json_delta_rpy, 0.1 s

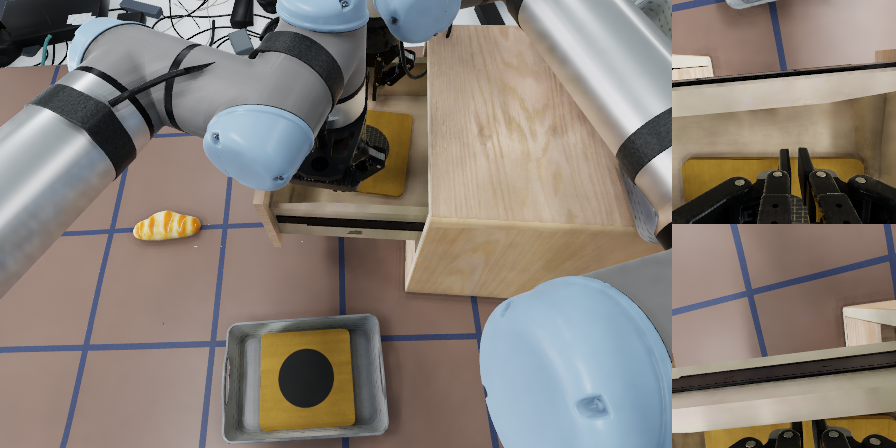R 678 -65 244, 0 0 -100, -19 -98 0, 10. L 498 -10 256, 0 0 -100, 19 98 0, 10. Camera 175 -26 807, 42 4 -91, -2 -100 -5

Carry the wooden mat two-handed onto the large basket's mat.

{"left": {"position": {"x": -0.1, "y": 0.0, "z": -1.2}, "grip": 0.12}}
